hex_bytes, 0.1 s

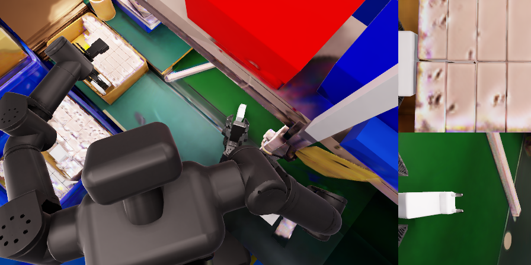R 177 1007 318, 26 53 80, 95 0 -30, 51. L -431 987 482, 5 100 7, 73 1 -68, 63. Camera 1056, 0 97 25, 100 0 0

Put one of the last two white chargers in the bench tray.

7E77FF85D80080080084D7F37F487280080080089B
